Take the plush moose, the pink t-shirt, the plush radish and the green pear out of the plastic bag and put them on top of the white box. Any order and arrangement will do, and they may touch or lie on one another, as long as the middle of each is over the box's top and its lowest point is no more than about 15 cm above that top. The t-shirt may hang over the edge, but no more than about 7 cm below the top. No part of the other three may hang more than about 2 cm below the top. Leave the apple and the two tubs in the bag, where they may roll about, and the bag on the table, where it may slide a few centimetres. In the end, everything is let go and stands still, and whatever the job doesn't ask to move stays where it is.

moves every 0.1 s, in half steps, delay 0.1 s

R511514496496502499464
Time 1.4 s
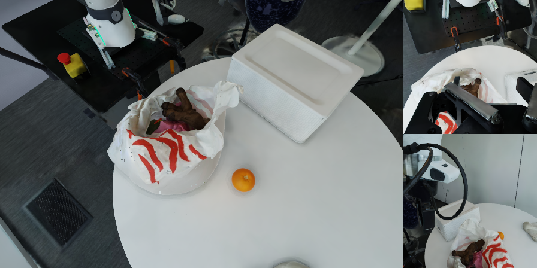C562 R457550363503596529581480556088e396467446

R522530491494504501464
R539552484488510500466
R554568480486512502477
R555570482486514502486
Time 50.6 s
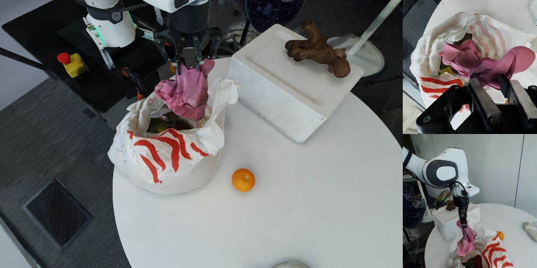C562 R494584337493600500598507517039e428463417

hold
hold
hold
hold
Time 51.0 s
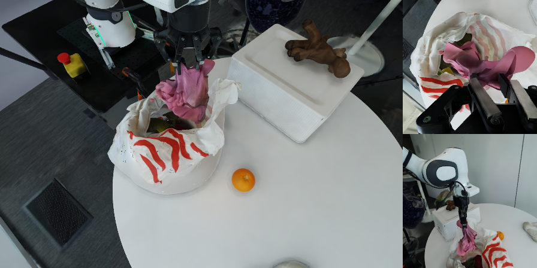C562 R494584337493600500598507517039e428463417

hold
hold
hold
hold
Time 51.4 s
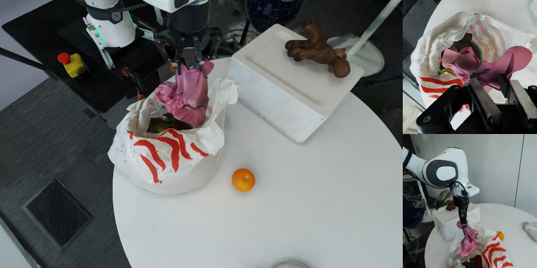C562 R494584337493600500598507517039e428463417

hold
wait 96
R508486503
R513474506500498498490
R525452510501494496490
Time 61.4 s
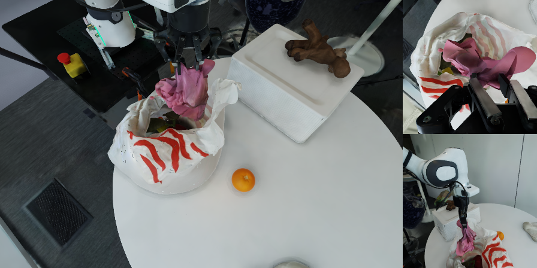C562 R494584337493600499598507517039e428463417

R534432515501492496490
R545420523503490496490
R550414530505488497490
R558420533505488497490
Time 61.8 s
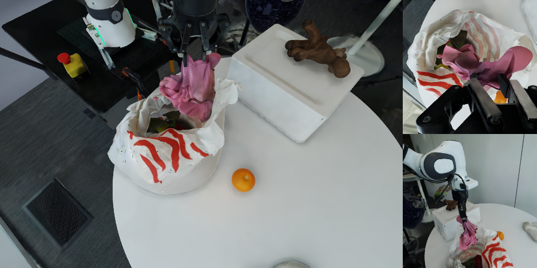C562 R499576337495600497598505519039e426462419

R565428536507488497490
R575440540508486499490
R584452543510486500490
R571466537510488500490
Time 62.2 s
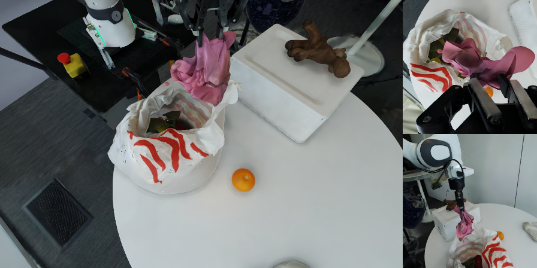C562 R508566341498600495597503525039e425462421

R577480536510488502490
R584490535510488502490
R578496532510490502490
R586498535510490503490
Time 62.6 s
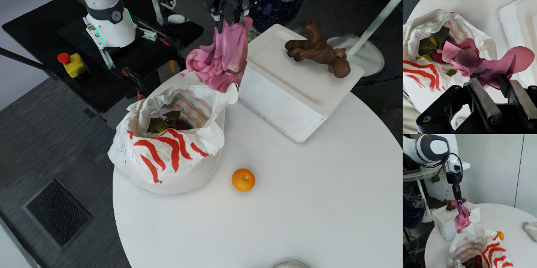C562 R518562345499600495595502531039e428462420

R590500536510490503490
R580498532510492503490
R586498535510492502490
R592498536510490502490
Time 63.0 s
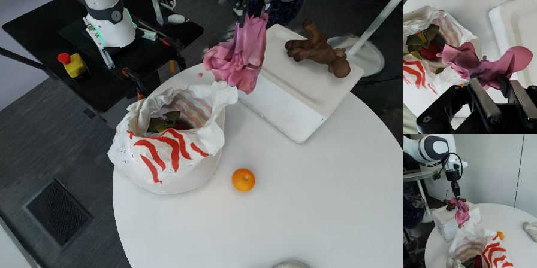C562 R529562349500600495593502536039e434464418

R580500532510492503490
R586500535512492504490
R591500538512490504490
R582500535510492503490
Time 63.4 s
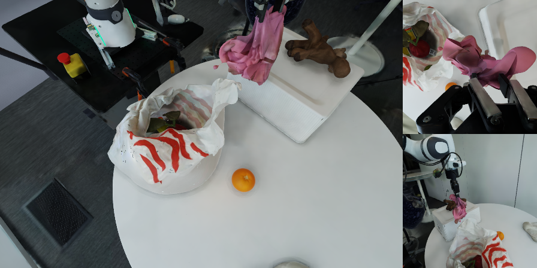C562 R540561353500600495591502541039e440465417

R588500536510490503490
R591502538510490503490
R580502534510492503490
R586502535510492503490
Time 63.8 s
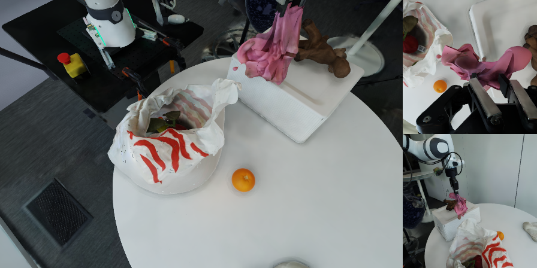C562 R552561357501600495589501546039e446468415

R584502535510492503490
R580502534510492503490
R572502531510492503490
R563502528510494503490
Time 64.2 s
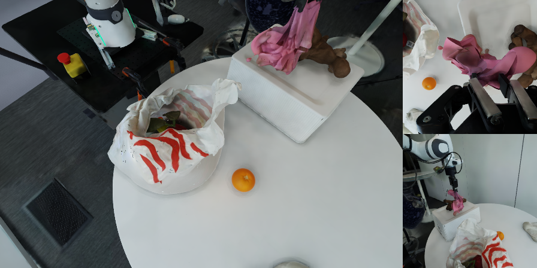C562 R562560361502600495587501549039e453471413

R553502524510494503490
R543502523510496503490
R537504522509496505490
R526504518509496505490
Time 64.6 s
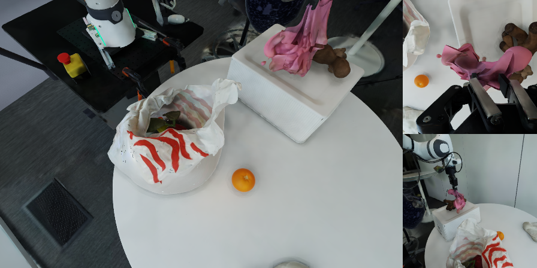C562 R569560363502600496586500552039e458473412

R524504518509496505490
R524504518510496503490
R523504520510496503490
R525504522510496503490
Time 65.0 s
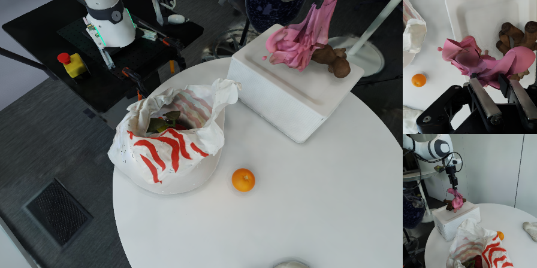C562 R572560363502600496585500552039e460475411

R521504521510496503490
R515504519507496505490
R511504518507498505490
R508504515507498505490
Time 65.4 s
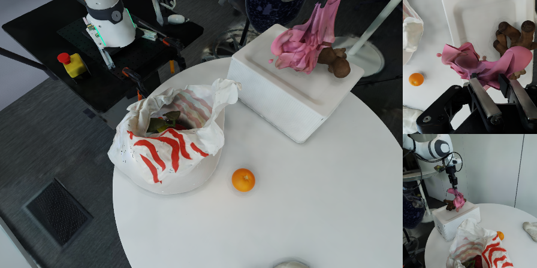C562 R574560364502600496585500553039e461476411

R506504513507498505490
R504504513507498505490
R506504511508498503490
R507504509506498501490
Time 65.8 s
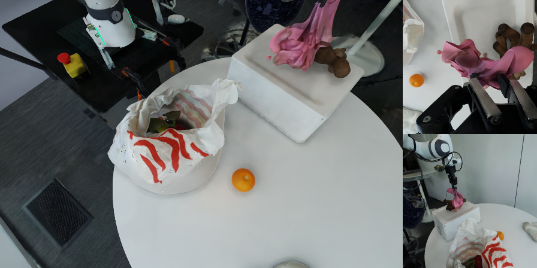C562 R574560365501600497585501553039e462476411

R505502505
R502502502
hold
hold
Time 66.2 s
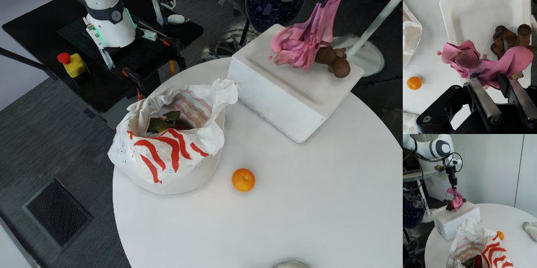C562 R575561366500600499585500553039e463477410

R496498499
R496498499
R496498499
R496498499
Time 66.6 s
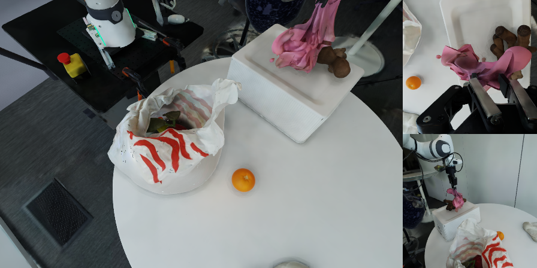C562 R575561366500600499584500554039e464477410

R496498499
R496498499
R496498499
R496498499
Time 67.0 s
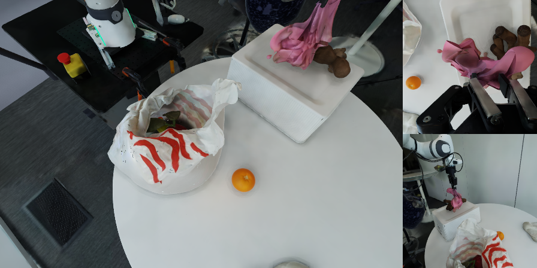C562 R575561366500600499584500554039e464477410

R496498499
R496498499
R496500499
hold
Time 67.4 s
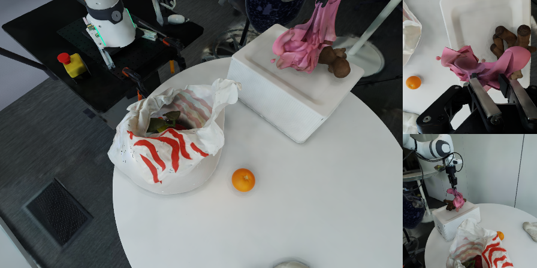C562 R575560366500600499584500554039e463477410

hold
R496502501
R498502502
hold
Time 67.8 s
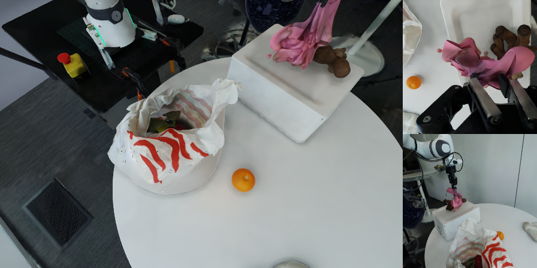C562 R575560366500600499584500554039e463477410

hold
hold
hold
hold
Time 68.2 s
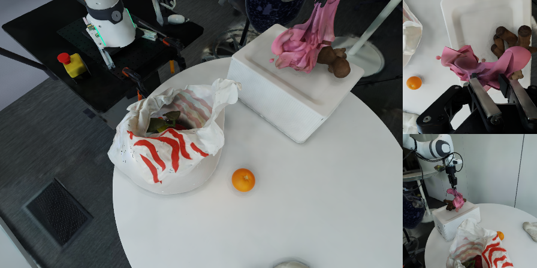C562 R574561366500600500584500554039e463477410

hold
hold
hold
hold
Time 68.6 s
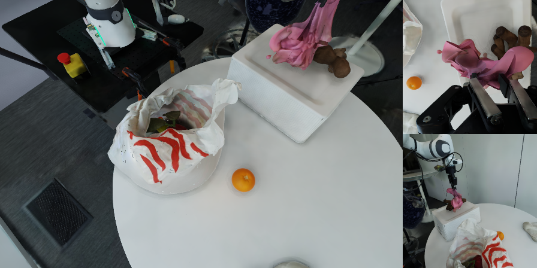C562 R574560366500600500584500554039e463477410

hold
hold
hold
hold
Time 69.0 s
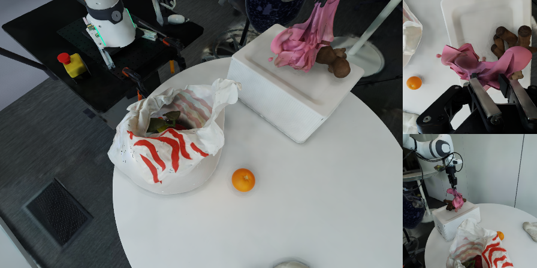C562 R574560366500600500584500554039e463477410

hold
hold
hold
hold
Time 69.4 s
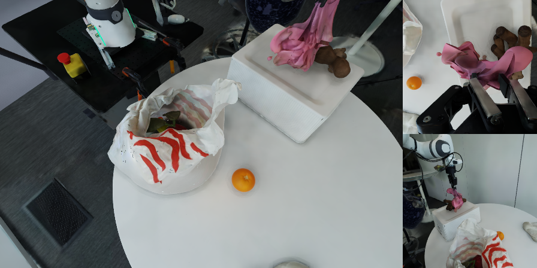C562 R574560366500600500584500554039e463477410

hold
hold
hold
hold
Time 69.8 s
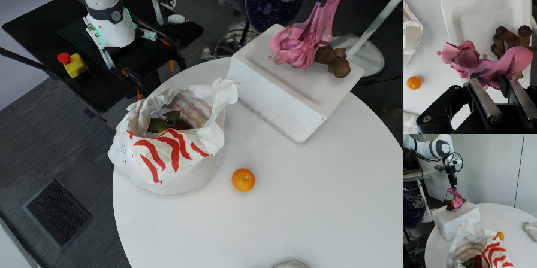C562 R575560366500600499584500554039e463477410

hold
hold
hold
hold
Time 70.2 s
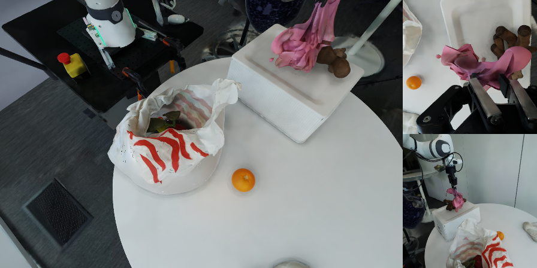C562 R575560366501600499584500554039e463477410

hold
hold
hold
hold
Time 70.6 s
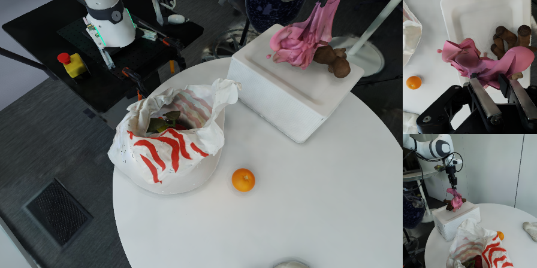C562 R575560366501600499584500554039e463477410

hold
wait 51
R494514501
R490528502
R493542491500496500490
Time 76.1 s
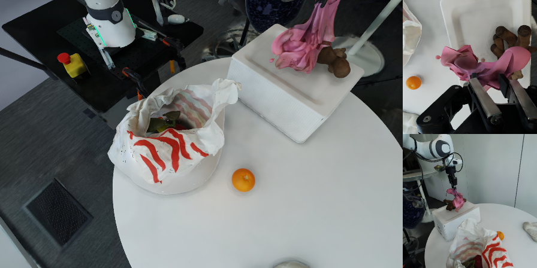C562 R575561366501600499584500554039e463477410

R499548480498496500490
R516538460496496497490
R531528444495496495490
R542518434493496495490
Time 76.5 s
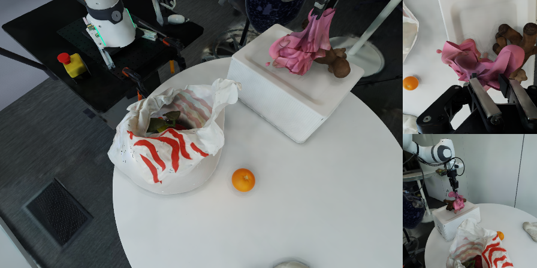C562 R575567364502600499583499555039e465478409

R554512427491494495490
R560512426491494495490
R562516424489494494490
R560524424488496496490
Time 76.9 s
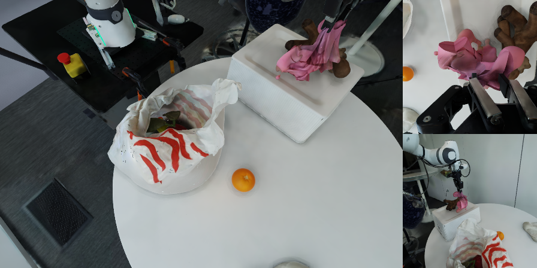C562 R581570356506600497582497557039e469483406

R558528426488496496490
R557534430488496496490
R555536431488496496490
R553540433490496498490
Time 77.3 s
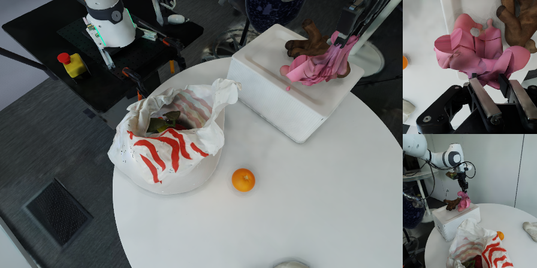C562 R588574347509599493582496558039e474490402

R550542435490496498490
R548546438490496497490
R545550442488496496490
R536550453490498498490
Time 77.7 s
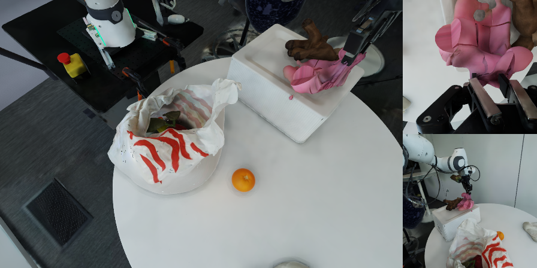C562 R594581340511599491581496559039e480498399

R528546462492498501490
R520530473494498501490
R515526478494498501490
R513524480
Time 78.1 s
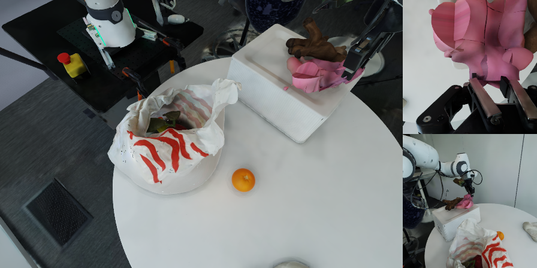C562 R598588336513599489581496559039e483504397

R509524481
R507522483
R504522484
R504522486
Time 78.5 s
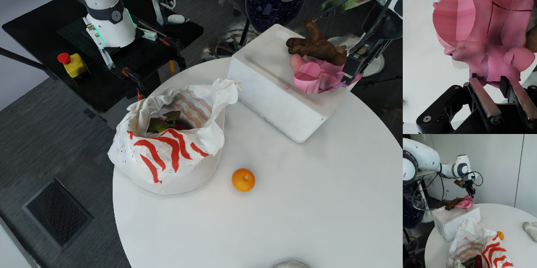C562 R599590335513599489581496559039e484506396

R504524488
R504524488
R504522488
R504516488
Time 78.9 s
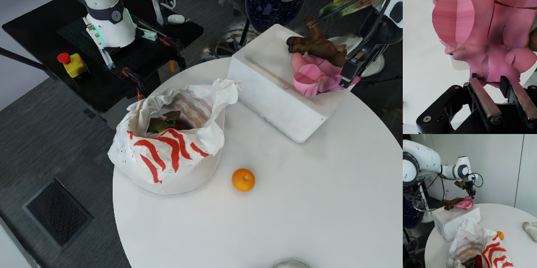C562 R599593335513599489581496559039e484507396

R502510490
R502508490
R502506490
R502506490
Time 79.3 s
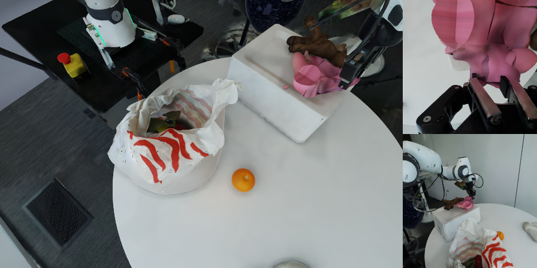C562 R599594335513599489581496559039e485508396

R501506492
R501504494
hold
hold
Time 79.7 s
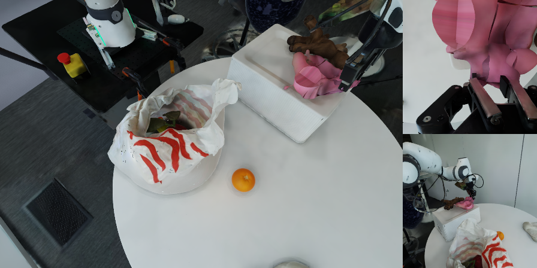C562 R599595333512598487580498560039e485509395

hold
hold
hold
hold
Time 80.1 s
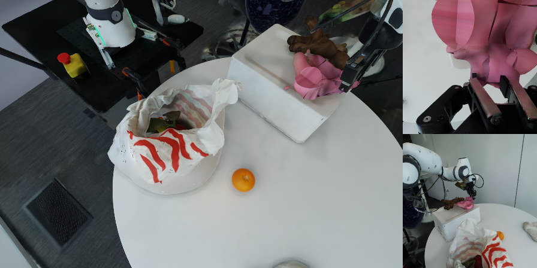C562 R600595333512598487580498560039e485510395

hold
hold
hold
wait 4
R500500502502500500525
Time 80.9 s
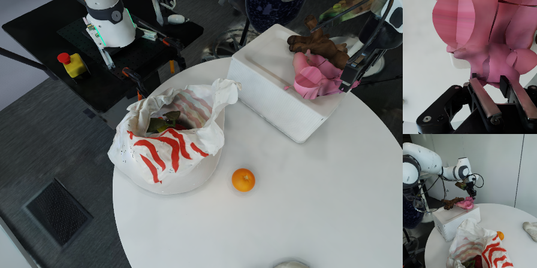C562 R599595333512598487580498560039e485510395

R500500502502500500525
R500500502502500500525
R500500502500500500518
R502500502500500500509
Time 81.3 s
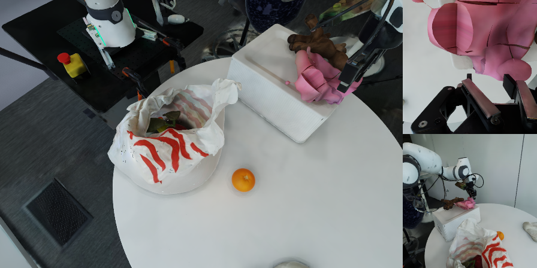C562 R599595333512598487580498560059e485510395

hold
hold
hold
hold
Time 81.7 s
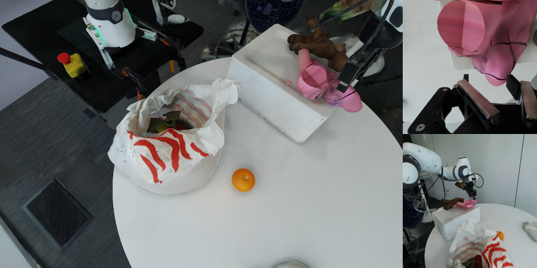C562 R599595334512598487580498560063e485510396

hold
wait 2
R498480502
R495462503
R491430509
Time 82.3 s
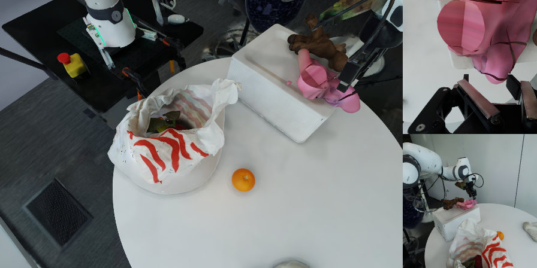C562 R599594333512598487580498560063e485509396

R486406514
R471390518502500500525
R460386520502500500525
R432418520501496504523
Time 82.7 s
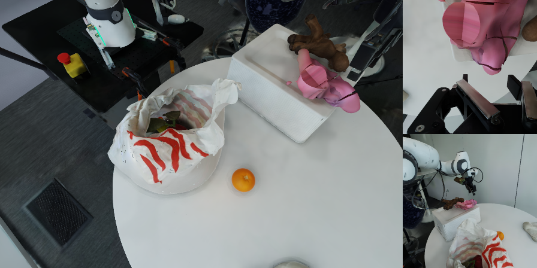C562 R599582334512598486580498560070e483505397

R406454518503494509513
R390486518502492510500
R378504516504490511500
R374512515502488510500
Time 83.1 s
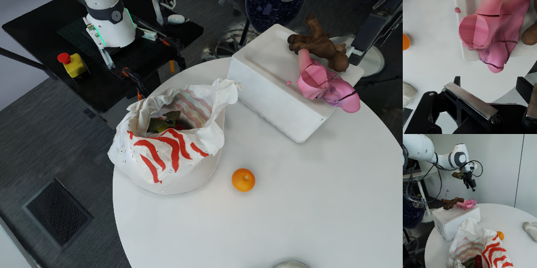C562 R591574335509599487579501561088e478496399

R375512513501488508500
R377512514501488506500
R376510516499488506500
R376510516499488506500
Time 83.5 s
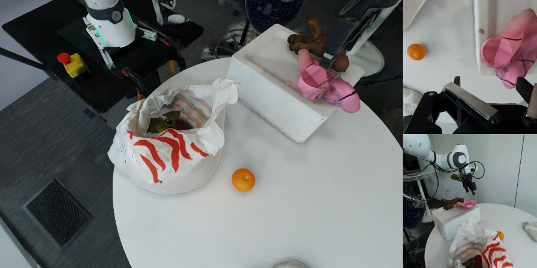C562 R576576334503599489577504564088e471487400

R376508516497486504500
R378508516497486504500
R378508516497486504500
R378510516497486504500
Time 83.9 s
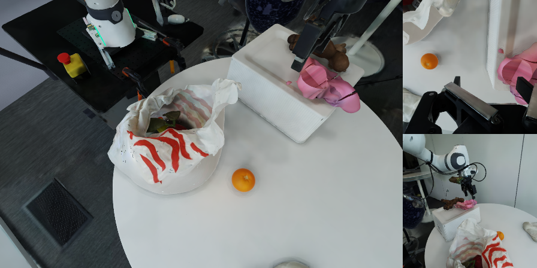C562 R560578335499600490574508567088e463480403

R381510514497486504500
R381510514497486504500
R382510514497486504500
R383510513495486503500
